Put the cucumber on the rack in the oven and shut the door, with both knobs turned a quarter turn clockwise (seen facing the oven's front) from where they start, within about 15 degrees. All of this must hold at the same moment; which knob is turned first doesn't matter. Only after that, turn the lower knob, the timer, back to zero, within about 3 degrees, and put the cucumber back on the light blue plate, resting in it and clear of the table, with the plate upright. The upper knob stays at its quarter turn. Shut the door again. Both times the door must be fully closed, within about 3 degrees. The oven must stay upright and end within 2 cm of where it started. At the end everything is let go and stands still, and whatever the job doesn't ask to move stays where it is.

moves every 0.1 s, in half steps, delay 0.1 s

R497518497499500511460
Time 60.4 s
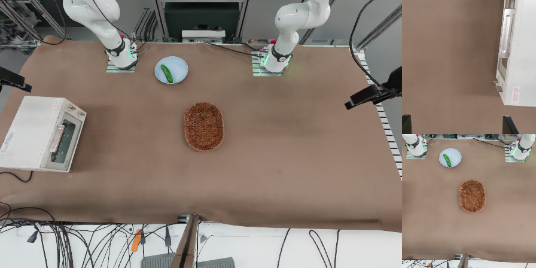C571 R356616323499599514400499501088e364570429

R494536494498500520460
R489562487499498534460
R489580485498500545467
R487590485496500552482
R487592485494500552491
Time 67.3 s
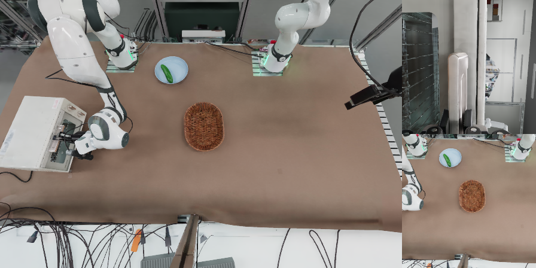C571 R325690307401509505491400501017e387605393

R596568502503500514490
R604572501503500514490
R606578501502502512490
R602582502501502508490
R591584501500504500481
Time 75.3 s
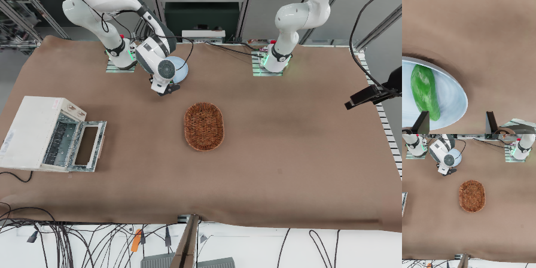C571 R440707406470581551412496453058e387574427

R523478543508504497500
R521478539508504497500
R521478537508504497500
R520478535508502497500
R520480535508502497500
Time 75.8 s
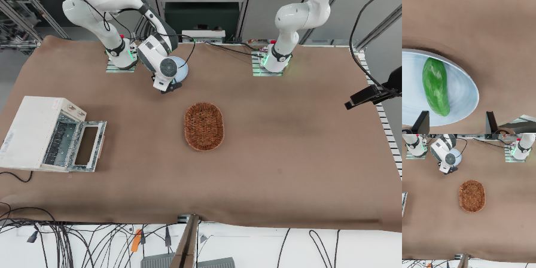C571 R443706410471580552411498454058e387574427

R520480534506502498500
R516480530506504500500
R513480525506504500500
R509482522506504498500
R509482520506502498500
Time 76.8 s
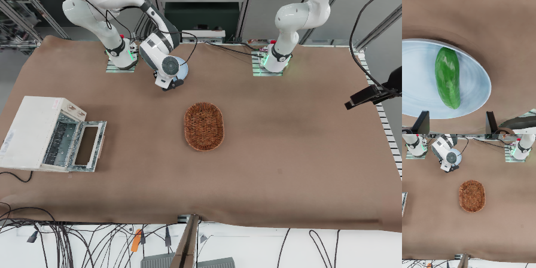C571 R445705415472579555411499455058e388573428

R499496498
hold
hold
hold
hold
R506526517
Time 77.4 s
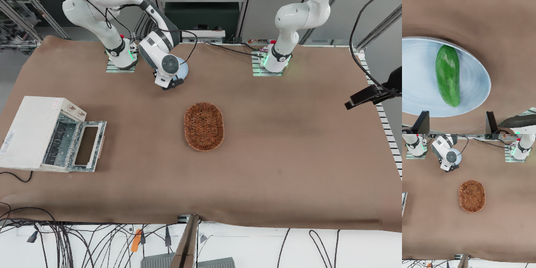C571 R445704415472579555411499455058e387573429

R511550534
R513550534
R516570537
R519584538
R520594540
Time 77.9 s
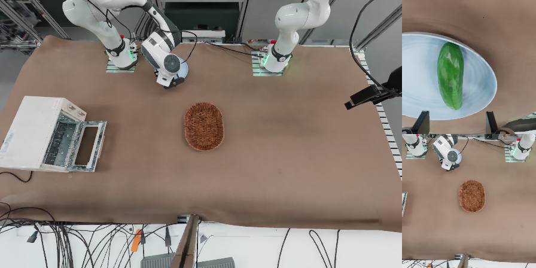C571 R445709420471579554412500453058e389574428

R516580530
R512576523
R508572516
R505568509
R501566508497504503500
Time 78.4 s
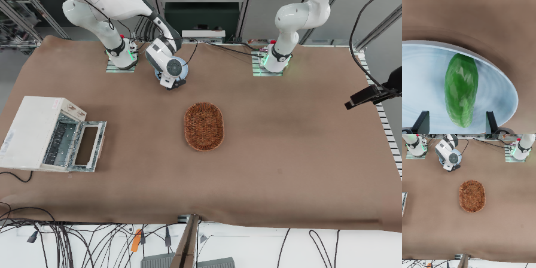C571 R447720426473578556411502454058e392578423

R499560504495502504500
R501554502495502504500
R500548500493500504500
R499544498493500504500
R499544496493500504500
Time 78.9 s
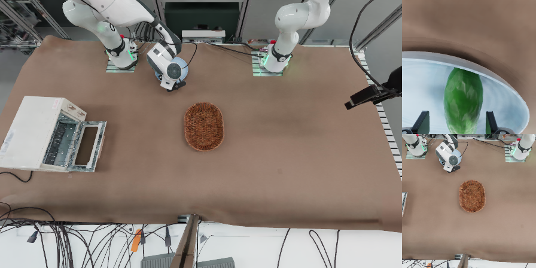C571 R446726429474578557411503455058e394580420

R499542496493500504500
R498540494493500504500
R498536494493498504500
R500534494493498504500
R499530492493498504500
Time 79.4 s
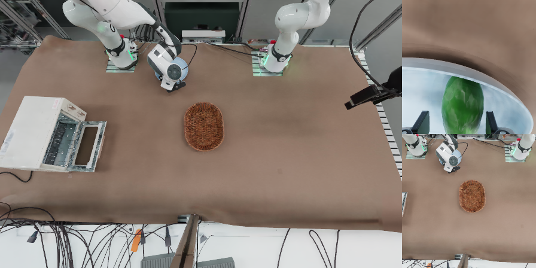C571 R446728429473578557411502455058e395581419

R501530491493500504500
R501528491493500504500
R501528491495500504460
R501528491495500504460
R501528491494500502460
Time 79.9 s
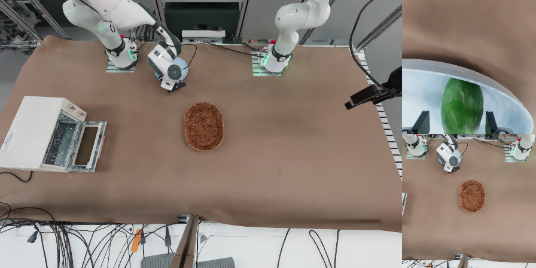C571 R446729429473578557411502455050e395582419

R504524494494500502460
R504524494496500501463
R504522494496500501463
R504522494496498501464
R503522495
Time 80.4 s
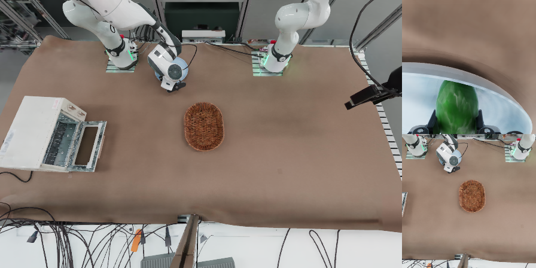C571 R446729429472578556411501455037e395582418

R503522495
R503522495
R503522495
R503522495
R503522495
R503522495
R503522495
R503522495
R503522495
R503522495
R503522495
R503494495
R501464496
R489432480497494499490
R476398466498490501490
R460392444498486501490
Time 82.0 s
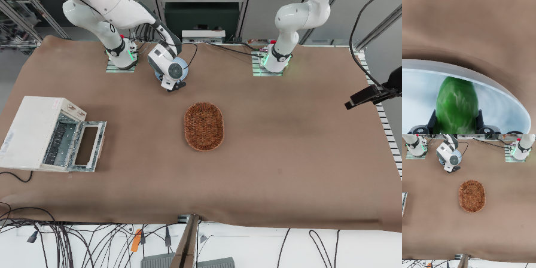C571 R445727428471578556411500455036e394581420

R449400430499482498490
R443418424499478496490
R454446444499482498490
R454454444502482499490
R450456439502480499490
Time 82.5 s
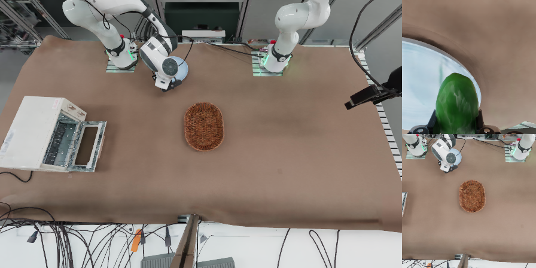C571 R438714417467579552415499447036e388574427

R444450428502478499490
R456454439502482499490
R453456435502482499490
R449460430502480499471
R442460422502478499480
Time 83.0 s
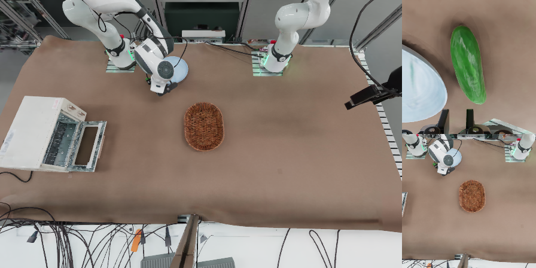C571 R430709407462579548421499439015e386573427

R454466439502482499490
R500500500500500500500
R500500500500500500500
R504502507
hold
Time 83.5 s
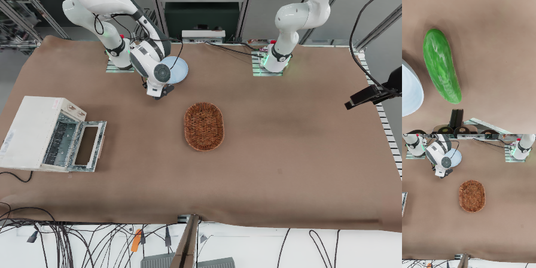C571 R426708400459579546424499435000e385573426

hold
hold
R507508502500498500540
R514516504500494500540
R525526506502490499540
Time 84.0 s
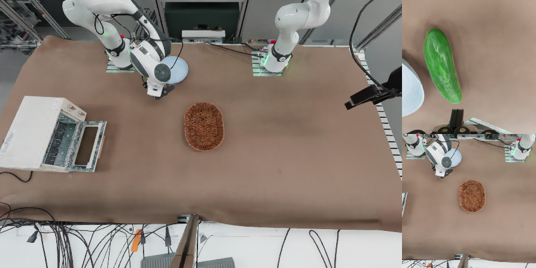C571 R426708400459579546424499435007e386574426

R532536508502486499540
R538542506502484499530
R541546503502484499517
R536552501500486500505
R530558501500488500500
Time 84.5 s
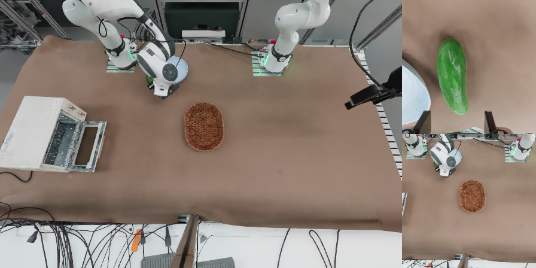C571 R430714403456579543430500429056e389576423

R516566505500492500500
R504566507
R499556503
R492548503
R490540501
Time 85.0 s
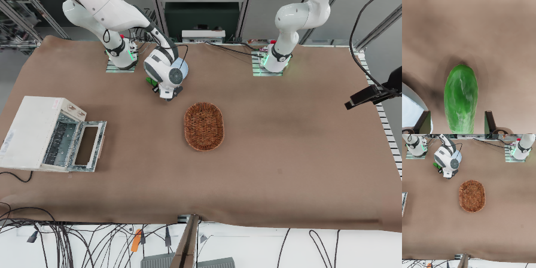C571 R432724405455579542433501426056e392582417

R490534501
R489530504
R491524503
R491520503
R491520503
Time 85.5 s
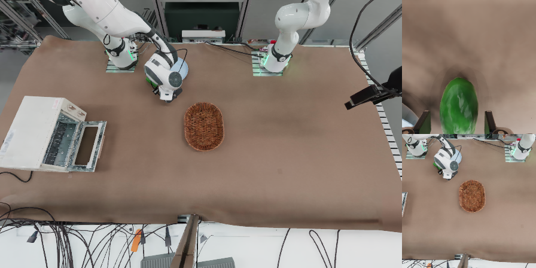C571 R431730406455579543433502426056e393584414

R490520501
R490522501
R492518501
R494514500
R496510499
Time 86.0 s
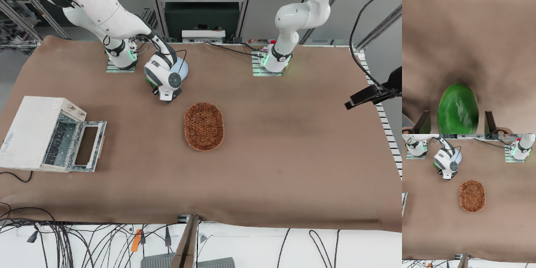C571 R430732407455579543433502426056e394585413

R497506497
R497504497
hold
hold
hold
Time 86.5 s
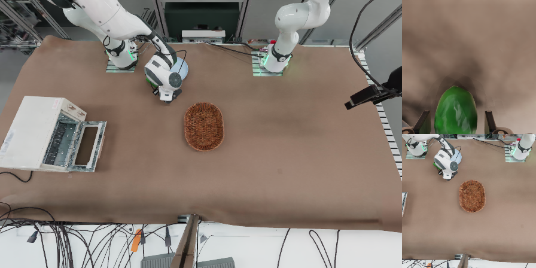C571 R430733407455579541433500426056e394585413

hold
R500500500500500500460
R500500500500500500460
R500500500500500500460
R501500502500500500460
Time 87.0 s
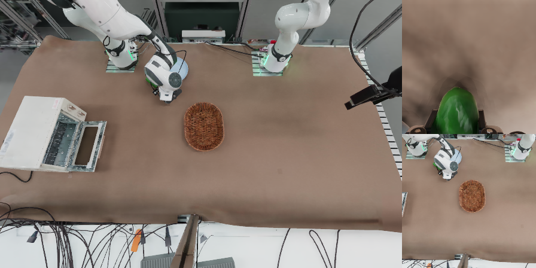C571 R430733407455579541433500426039e394585413

R501500502500500500462
R500500500500500500463
R500500500500500500463
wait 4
R499470498
R498442494
R483410474500494500490
R468380454500490500490
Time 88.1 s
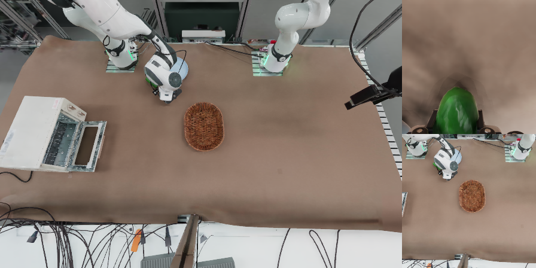C571 R430732406454579541433500426037e393584414

R456378437502486499490
R449390429504484499490
R445408430504484499490
R454434446506486498490
R454448444506486500490
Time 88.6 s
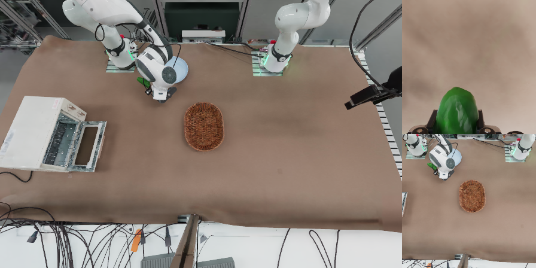C571 R423717395451580536438498421037e388577421

R452452438506484500490
R446448427506482500490
R457452441506486500490
R453454435506486500490
R450460432504484501490
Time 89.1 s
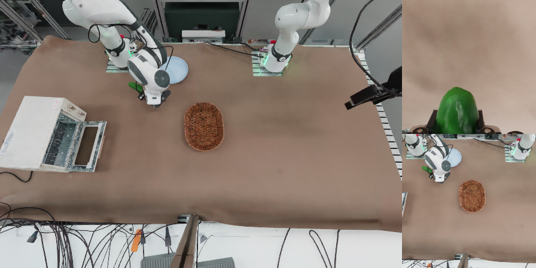C571 R415712384449579532445498417037e385576421

R443462424504482501490
R452466438506486500490
R451466436506486500490
R448468433506484500490
R445470423506484500490
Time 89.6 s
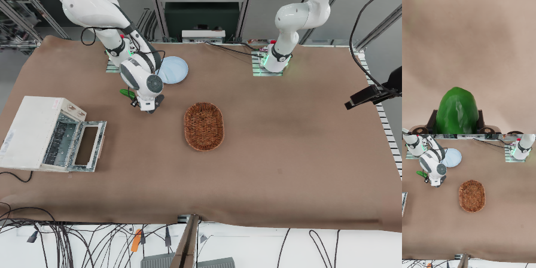C571 R406710371446580527452498412037e383576420

R454474437506486500490
R453476434508486499490
R451480430508486499490
R448482420508484499490
R458486432508488499490
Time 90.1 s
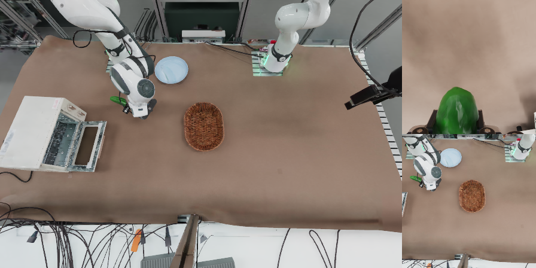C571 R397707359443579522460497408037e381577419

R458488430508488499490
R456490424506486500490
R449490416506484500490
R458492430506486498490
R456492426508486497490
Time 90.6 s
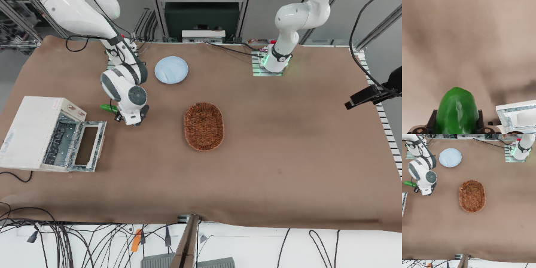C571 R388705347441579518467497406037e379578416

R455492422508486497490
R450490413506484498490
R458492425505486496490
R454494427505486496490
R449494424506486498490
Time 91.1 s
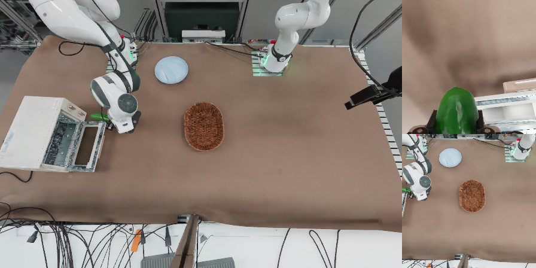C571 R379704335440579514475498403037e377580412

R442492416506484498490
R453494429506486498490
R449496429506486498490
R442498429506486498490
R432498423506484498490
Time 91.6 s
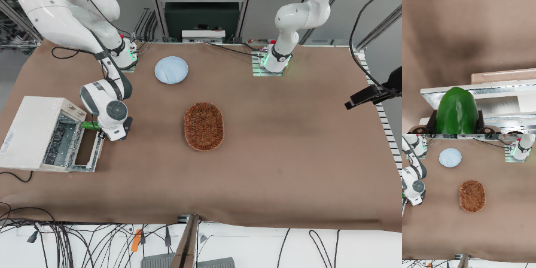C571 R370704323439579509483498401037e375583409

R442498435506488498490
R435498439504488499490
R430500441504488499490
R419500441504486499490
R436498454504490499490
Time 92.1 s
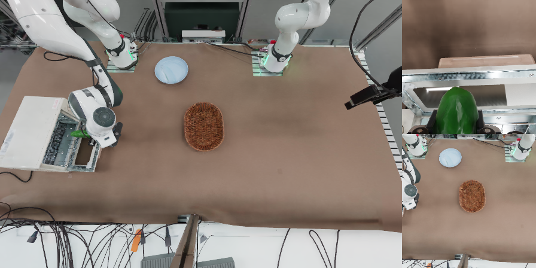C571 R359704313439579505490498401037e372585406

R427500465504492499490
R422502473504494499490
R408504478504494501490
R423504484504494501490
R419506491504496499490
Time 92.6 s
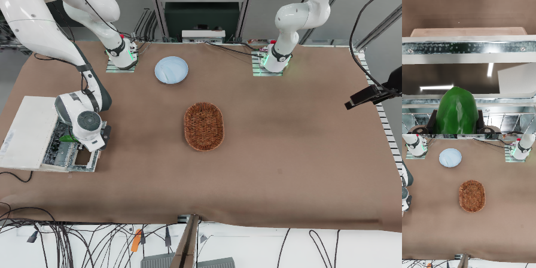C571 R345706309438579503493498400037e367586404

R418508496504496499490
R416508501
R427506501
R435506503
R448506501
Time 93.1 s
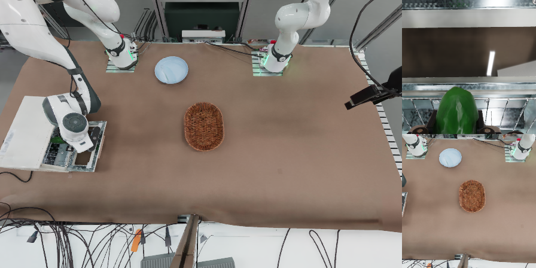C571 R332708308438579503494498400037e363587404

R454506501
R458506499
R462504500
R468502500
R472504499
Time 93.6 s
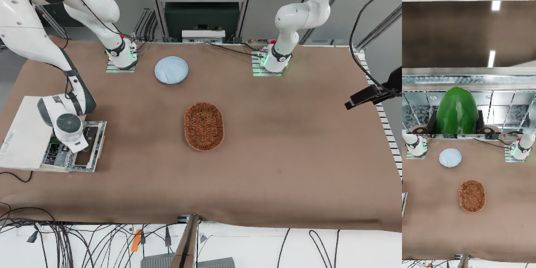C571 R325710309439579503494499400037e361587403

R474506498
R474508498
R474510498
R478506499
R480502498
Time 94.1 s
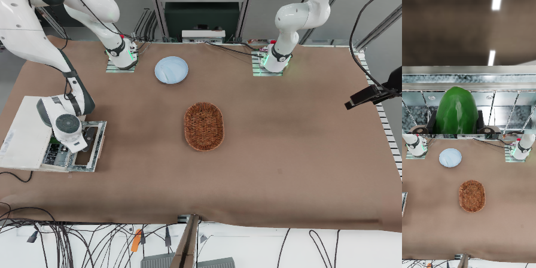C571 R323712309438579503494499400037e360588403

R484502497
R485502499
R485502499
R485500499
R485502499
R487502498
R489502499
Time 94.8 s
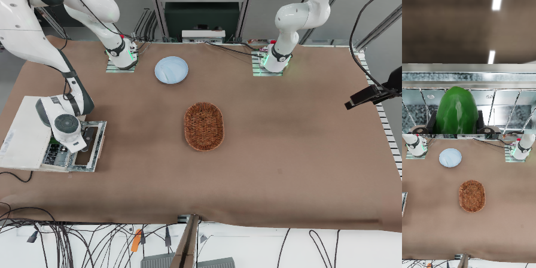C571 R322712309438579502495499400037e360588403

R491502499
R494502500
R496502499
hold
hold
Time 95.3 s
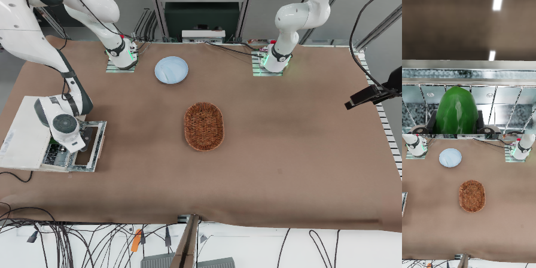C571 R321712309439579503495500400037e359588403

hold
hold
R501502497502500499524
R501502497502500499524
R501502497500502500524
R501500497500502500519
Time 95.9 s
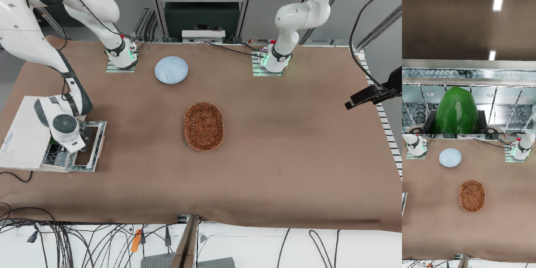C571 R320712309439579503496500400048e359588402

R503494497500502500506
R505490496
R504488501
R506490504
R504492507
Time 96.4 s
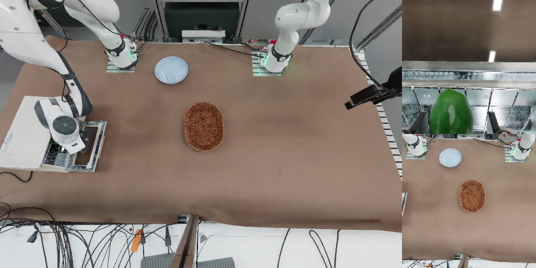C571 R320713308439579503496500400061e359589401

R505494509
R505494509
R504494507
R527472504
R547450503
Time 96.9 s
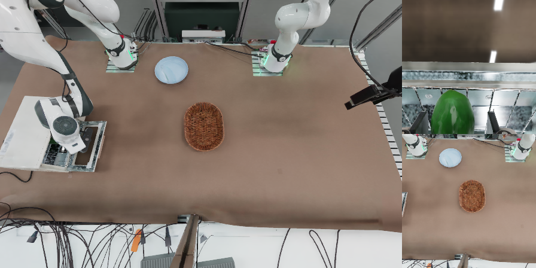C571 R321713308439579504495501400061e360589402

R570438506
R583436510
R585444516
R585466528500498500460
R583484540501498502460
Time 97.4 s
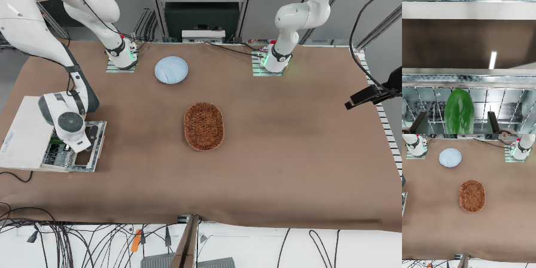C571 R335703308439579504495501400061e364585405

R580500549499500503460
R559504544497502503460
R556510549497504505471
R558514553496504508480
R566518558496504508491
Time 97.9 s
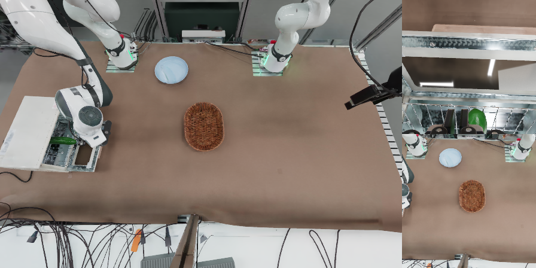C571 R349702314437578504496502400005e369583408

R554516549496502508500
R555516551496502508500
R554518554495502510500
R559520556496502512500
R547518547495500510500
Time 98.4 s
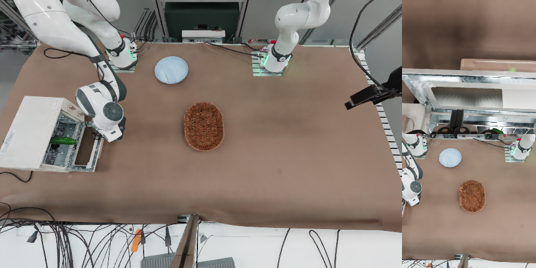C571 R362706322434575505495503400000e374583408

R538534544495500510500
R528554541494500508500
R518562536494502508500
R498580526496500508500
R480592515496498506500
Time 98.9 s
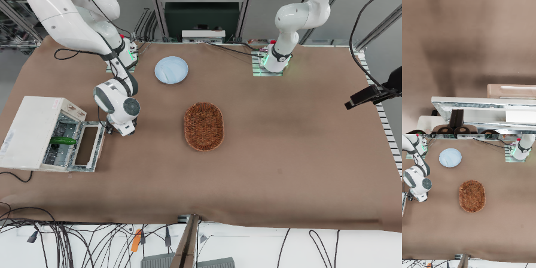C571 R371712332431572506494503400000e378584408

R468596506493498504500
R448594501492498503500
R432588497492498501500
R441566494492496501500
R443542494492496501500
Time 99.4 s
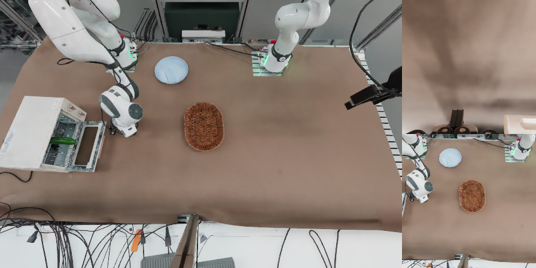C571 R365726335429570507493504400000e378589403

R447520492492496503500
R451478493492496507500
R451444493493494511500
R440404497494494519500
R422368499496494525500
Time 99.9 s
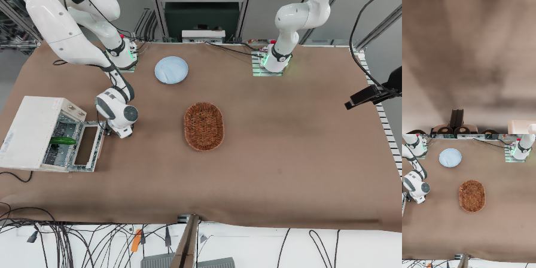C571 R358726335428569508492503400000e376589402

R399352502496494533500
R388352506497492537500
R374372508499492540500
R370392509501492542500
R383422509501492535500
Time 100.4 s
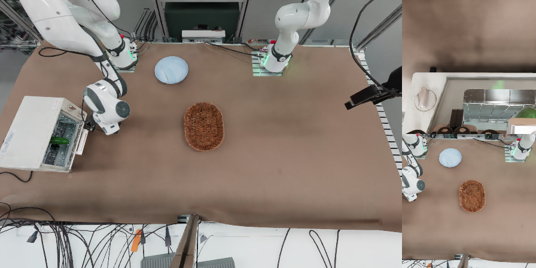C571 R343704335417555508492501400000e375582410

R403448507501492527500
R425466504501492521500
R442474503499492517500
R454480501500492513500
R461484498499492509500
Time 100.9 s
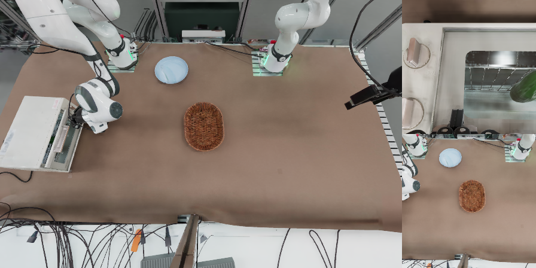C571 R329696336410543509491501400000e373581411

R463488497498490507500
R465490497498490507500
R466490499498492507500
R466492499498492507500
R468492498497492505500
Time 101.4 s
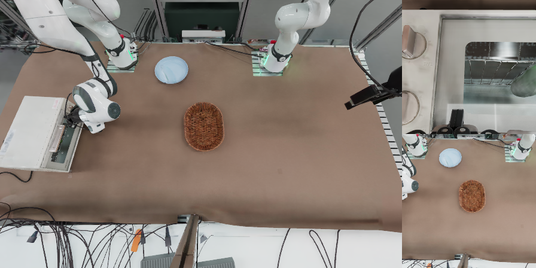C571 R325695336409540508492502400000e373581411

R472492499497492505500
R472492499497492505500
R472492499497492505500
R472492499497492505500
R472492499497492505500
R472492499497492505500
R472492499497492505500
R472492499497492505500
R500494500497492505532
R528498503497492505532
R547504522498492513531
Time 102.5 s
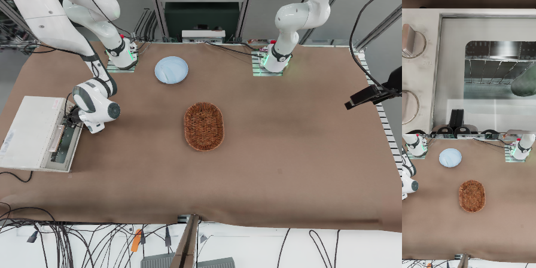C571 R325695336408539508492502400007e373581411

R565510542499492522518
R547520565497494530506
R522530573497496535500
R499534566497498530500
R476534548497498524500
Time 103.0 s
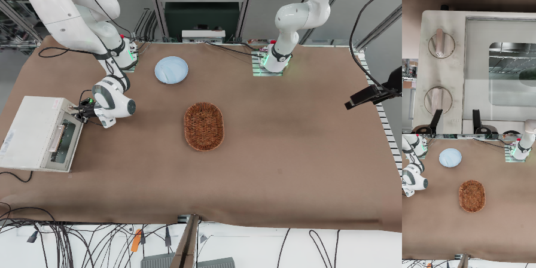C571 R334694345404525506494502400032e379582410

R466526530496496518500
R461518517495494516500
R468512504496492512500
R470510497494492508500
R470510493496492506500
